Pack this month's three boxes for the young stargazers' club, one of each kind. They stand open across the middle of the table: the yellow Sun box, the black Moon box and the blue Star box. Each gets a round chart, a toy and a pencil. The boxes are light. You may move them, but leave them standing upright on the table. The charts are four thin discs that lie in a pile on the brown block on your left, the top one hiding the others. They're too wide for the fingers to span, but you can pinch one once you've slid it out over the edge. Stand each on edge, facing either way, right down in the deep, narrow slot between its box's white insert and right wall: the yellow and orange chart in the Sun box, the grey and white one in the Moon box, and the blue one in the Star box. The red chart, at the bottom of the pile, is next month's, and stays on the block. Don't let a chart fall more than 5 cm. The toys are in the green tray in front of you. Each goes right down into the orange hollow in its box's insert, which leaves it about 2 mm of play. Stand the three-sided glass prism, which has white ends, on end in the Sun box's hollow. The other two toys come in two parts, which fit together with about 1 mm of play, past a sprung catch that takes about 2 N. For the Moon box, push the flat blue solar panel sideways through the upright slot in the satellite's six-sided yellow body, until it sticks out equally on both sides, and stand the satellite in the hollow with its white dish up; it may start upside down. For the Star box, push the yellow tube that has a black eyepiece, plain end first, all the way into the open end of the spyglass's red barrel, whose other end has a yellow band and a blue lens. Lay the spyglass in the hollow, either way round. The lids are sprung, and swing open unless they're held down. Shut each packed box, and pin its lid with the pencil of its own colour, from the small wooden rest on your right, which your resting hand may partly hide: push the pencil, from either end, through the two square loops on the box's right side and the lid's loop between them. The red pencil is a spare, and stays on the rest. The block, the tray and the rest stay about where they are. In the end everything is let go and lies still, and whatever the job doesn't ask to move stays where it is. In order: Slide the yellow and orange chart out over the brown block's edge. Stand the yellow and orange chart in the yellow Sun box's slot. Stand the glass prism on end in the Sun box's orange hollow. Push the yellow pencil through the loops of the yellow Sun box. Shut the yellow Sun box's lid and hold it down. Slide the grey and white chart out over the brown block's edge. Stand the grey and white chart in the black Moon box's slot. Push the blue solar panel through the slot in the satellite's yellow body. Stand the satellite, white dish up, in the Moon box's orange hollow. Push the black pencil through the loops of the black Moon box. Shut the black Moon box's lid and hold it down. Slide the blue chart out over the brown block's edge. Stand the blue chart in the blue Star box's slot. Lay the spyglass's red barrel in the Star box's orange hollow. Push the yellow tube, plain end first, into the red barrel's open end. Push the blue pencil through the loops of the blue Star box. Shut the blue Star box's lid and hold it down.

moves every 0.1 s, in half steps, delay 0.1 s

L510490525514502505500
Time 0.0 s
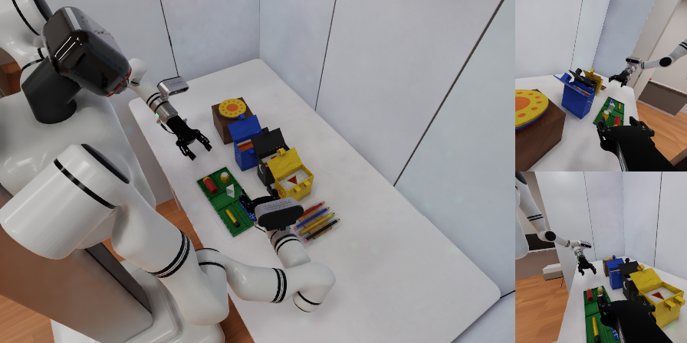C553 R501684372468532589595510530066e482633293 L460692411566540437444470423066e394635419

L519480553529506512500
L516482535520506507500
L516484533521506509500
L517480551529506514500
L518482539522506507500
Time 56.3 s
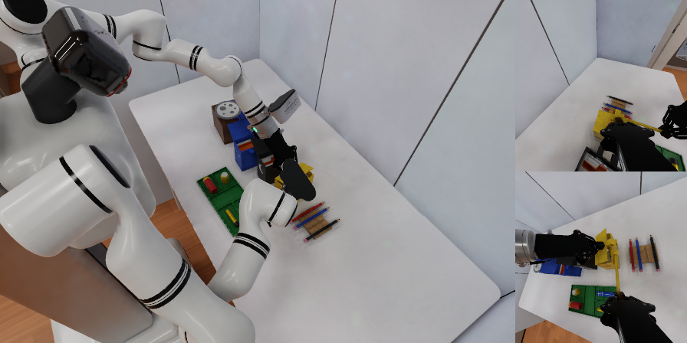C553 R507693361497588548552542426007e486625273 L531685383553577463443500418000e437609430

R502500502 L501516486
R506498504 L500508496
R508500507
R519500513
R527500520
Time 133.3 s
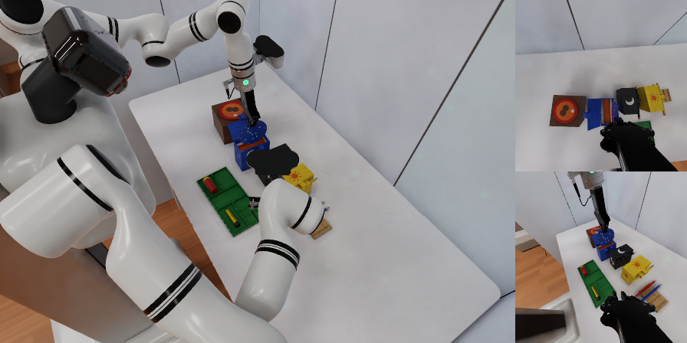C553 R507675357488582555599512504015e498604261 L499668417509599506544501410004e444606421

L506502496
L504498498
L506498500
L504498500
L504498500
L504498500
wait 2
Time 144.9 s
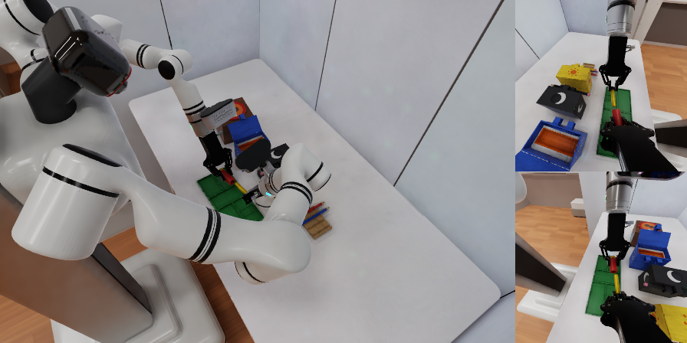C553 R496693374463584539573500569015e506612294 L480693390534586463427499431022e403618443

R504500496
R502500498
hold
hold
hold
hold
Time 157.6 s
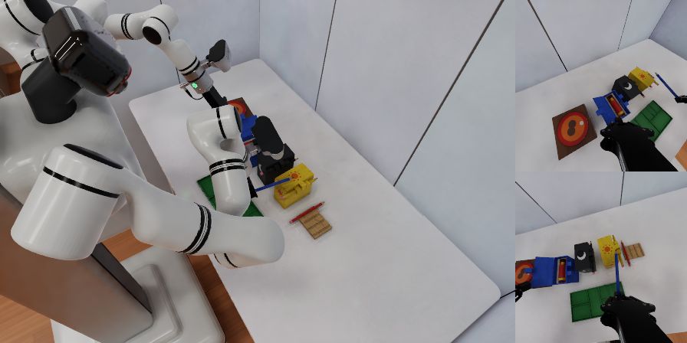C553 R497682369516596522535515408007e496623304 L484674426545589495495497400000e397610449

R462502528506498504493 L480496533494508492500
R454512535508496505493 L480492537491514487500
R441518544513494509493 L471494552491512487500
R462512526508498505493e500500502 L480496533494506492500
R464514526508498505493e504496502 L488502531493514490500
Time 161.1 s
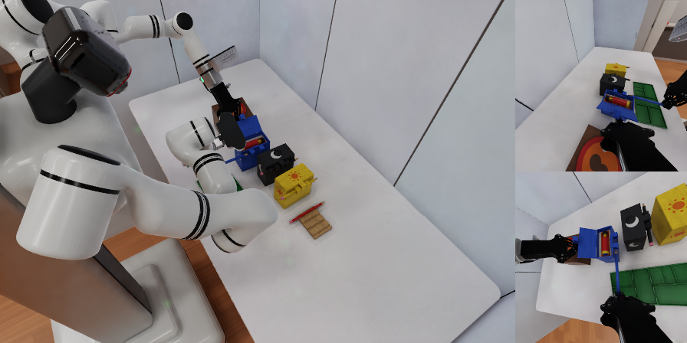C553 R469692397497589545542542419007e495622312 L489687436548576457433500426000e404611448

R521502511500500502493 L502494496
R512500505e514484503 L509482485
R506500502e514484505 L516468473
R504500502 L522472463
R504500502 L522484461
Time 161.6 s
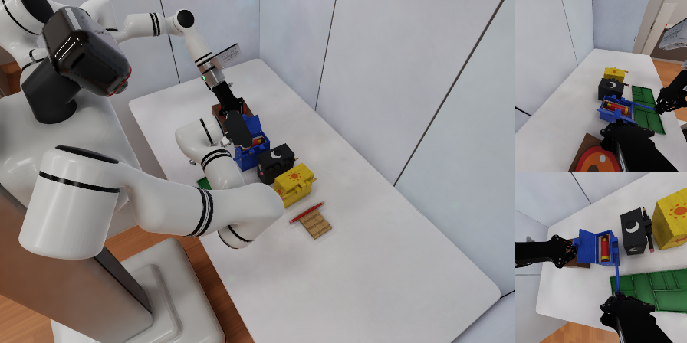C553 R472692398496589545542542420007e498619313 L491682431547576456433499426000e404611448

R504502500 L523496454
L525502450
R502502502 L527508450
L527510450
R502500502e508488505 L521520457
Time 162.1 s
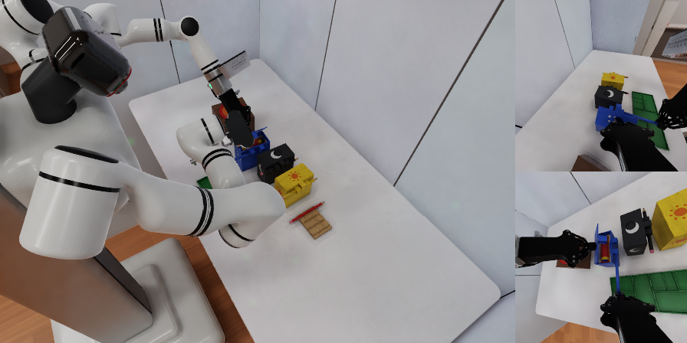C553 R473693398496589545542542419007e498619313 L497682421547577457433500426000e406613446

R502500502e510486505 L514528465
R506500502 L507526480
R504500502 L501518490
R506500504 L500508496
R508500505 L500504498
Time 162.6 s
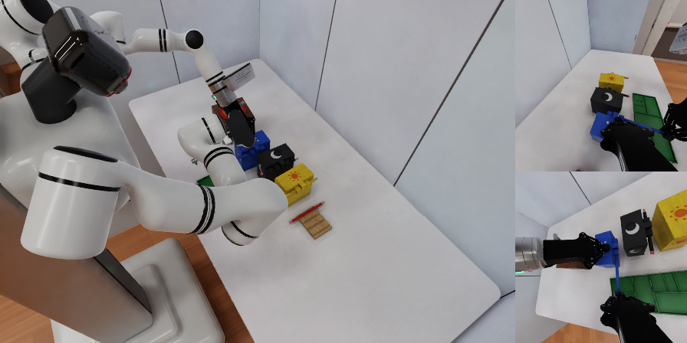C553 R474693399496589545542542419007e500617313 L500687415547576456432500426000e409616443

R521500511
R529500514
R535500518
R533500518
R531498518
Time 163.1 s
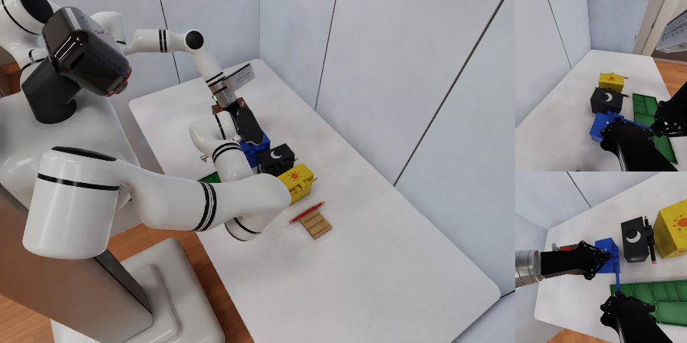C553 R480693402496589545542542420007e501615314 L500687415547576456432500426000e409616443

R527498514
R521498511
R510498507
R510498507
R510498507
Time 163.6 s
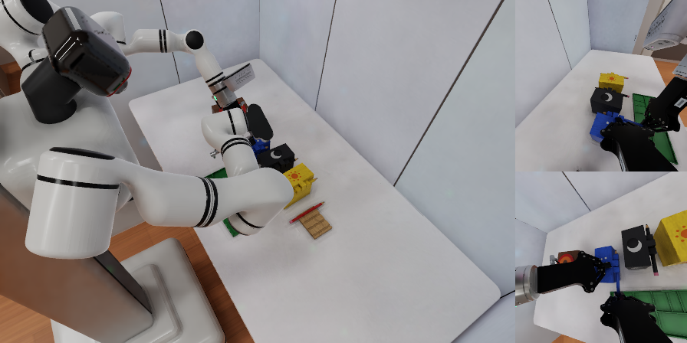C553 R485693404496589545542542419007e502614316 L500687415547576456432500426000e409616443

R512498507
R510498507
R512498507
R510498507
R508498505
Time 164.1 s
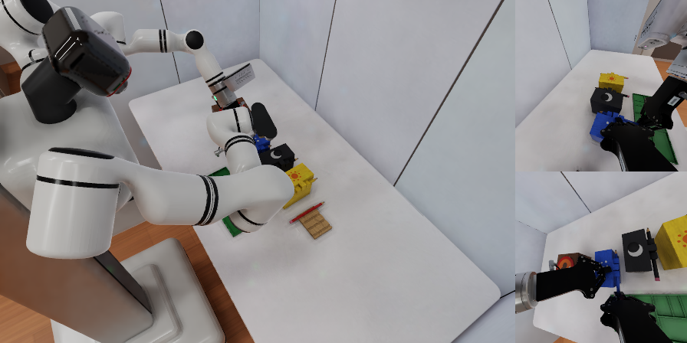C553 R487693405496589545542542419007e502613317 L500687415547576456432500426000e409616443

R504498504
R502498504
R502498504
hold
hold
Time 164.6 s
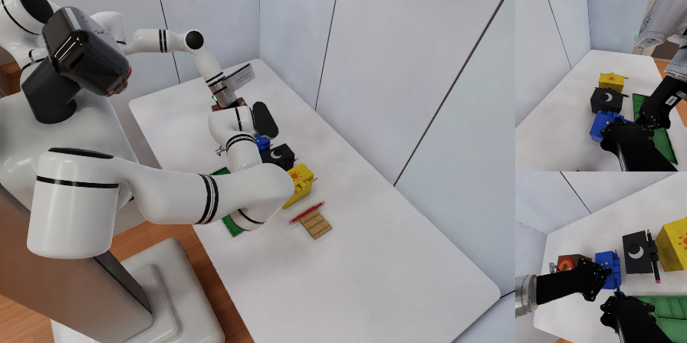C553 R488693406496589545542542420007e502612317 L500687415548576456432500426000e409616443

hold
hold
R500500500500500500514
R500500500500500500507
R500500500500500500505
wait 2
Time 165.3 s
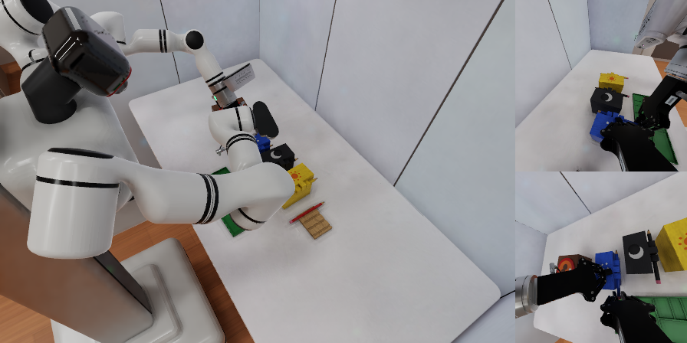C553 R488693406496589545542542420015e503612317 L500687415548576456432500426000e409616443

hold
R501476488 L496480504
R502450474 L494458506
R497434454 L476438526
R490434436 L454432541
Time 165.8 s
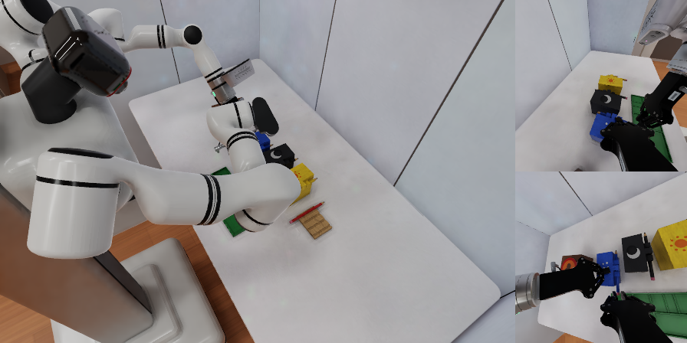C553 R487686403496589545542543420015e505610315 L499682415547576456432500427000e407614445

R493462456 L464460534
R503490484e499504488 L487488515
R502500498e494510498
R498500500
hold
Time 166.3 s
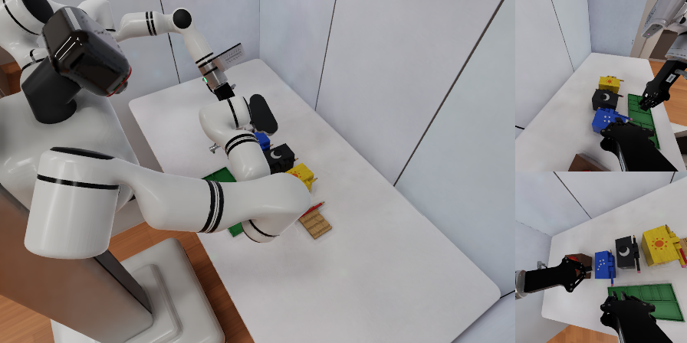C553 R486679397496589545541542419015e507608309 L494676420547577456432500426000e402611448

hold
hold
hold
hold
hold
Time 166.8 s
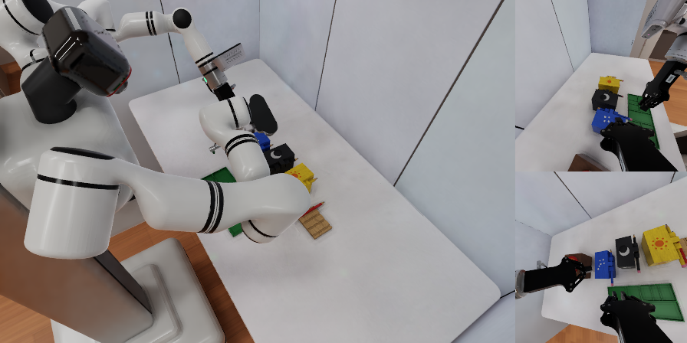C553 R486679397496589545542542419015e507608309 L494675420547577456432500426000e402611448

hold
hold
hold
hold
hold
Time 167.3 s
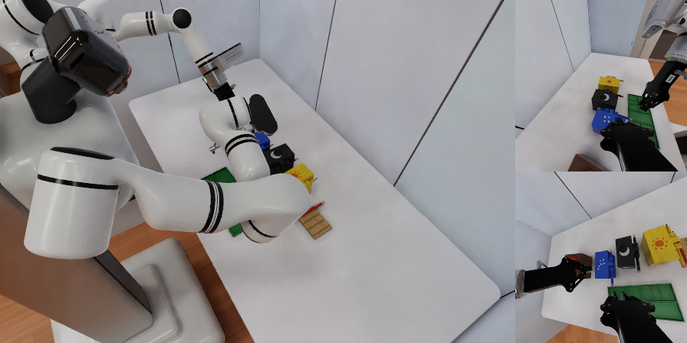C553 R486679397496589545542542419015e507608309 L494675420547577456432500426000e402611448

hold
hold
hold
hold
hold
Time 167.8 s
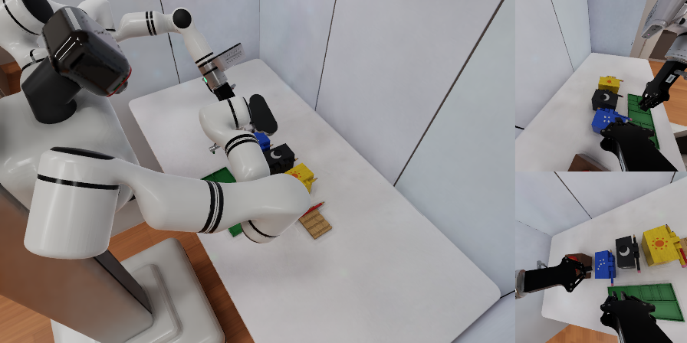C553 R486679397496589545542542419015e507608309 L494675420547577456432500426000e402611448

done
